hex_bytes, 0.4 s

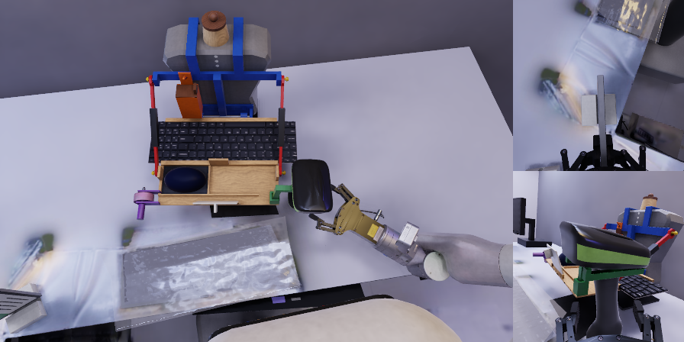R 146 727 233, -86 -17 48, 51 -16 85, 68. L -540 675 8, 36 91 23, 53 0 -85, 7. Camera 848, 0 92 39, 100 0 0

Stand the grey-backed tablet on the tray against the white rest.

8008008008008008000308197EC80480A806826FFF
